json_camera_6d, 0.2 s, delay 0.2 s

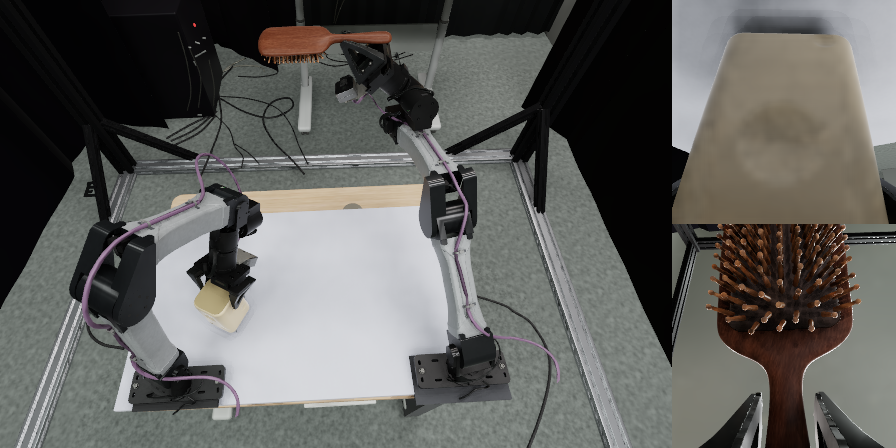R 21 -338 680, -76 -34 -55, 2 84 -54, 26. L -261 162 827, -20 84 51, 90 36 -24, 80. Camera 887, -1 -53 -85
{"right": {"position": [0.021, -0.338, 0.680], "rotation": [-0.648, 0.420, 0.636, 0.018, 0.843, -0.538], "gripper": 0.026}, "left": {"position": [-0.261, 0.162, 0.827], "rotation": [0.386, -0.406, 0.828, 0.900, 0.363, -0.242], "gripper": 0.080}}

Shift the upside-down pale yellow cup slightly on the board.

{"right": {"position": [0.021, -0.338, 0.680], "rotation": [-0.648, 0.420, 0.636, 0.018, 0.842, -0.539], "gripper": 0.000}, "left": {"position": [-0.259, 0.170, 0.838], "rotation": [0.383, -0.382, 0.841, 0.900, 0.360, -0.246], "gripper": 0.066}}
